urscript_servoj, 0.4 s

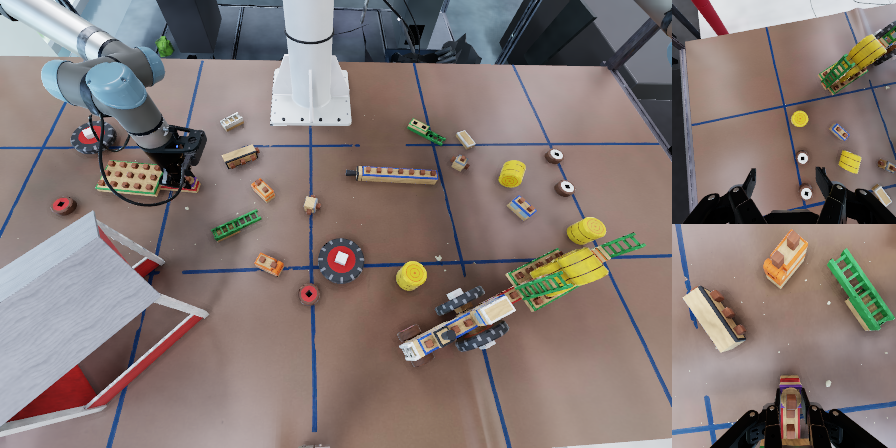R joints 31 -86 109 -73 110 -14, 349 -343 38, 0 0 -100, 99 -14 0, 31. L joints -91 -82 -101 -95 -135 7, 462 818 257, 11 1 -99, -21 -98 -3, 87. Camera 803 5 700, -42 7 -90, 6 100 5
servoj([0.5354, -1.4987, 1.9076, -1.2655, 1.9193, -0.2487]) # right
rq_move(165) # right
servoj([-1.5961, -1.4318, -1.7584, -1.6579, -2.3611, 0.1233]) # left
rq_move(1) # left

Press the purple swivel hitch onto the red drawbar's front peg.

servoj([0.5322, -1.4965, 1.8966, -1.2559, 1.9173, -0.2459]) # right
rq_move(193) # right
